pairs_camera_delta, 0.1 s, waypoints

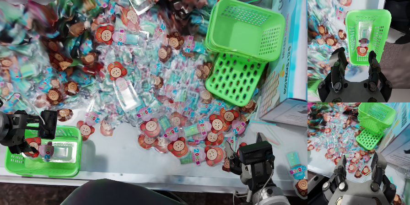R 226 95 938, -21 -78 59, 97 -22 5, 78. L -320 89 985, 29 22 93, -4 98 -21, 64. Camera 1129, 0 -21 -98

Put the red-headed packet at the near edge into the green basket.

R: position x=+0 y=+0 z=+0 rotation rx=-0.1 ry=-0.2 rz=-0.2 grip=+2 | L: position x=-20 y=-63 z=-7 rotation rx=+0.8 ry=+4.4 rz=-5.4 grip=+13
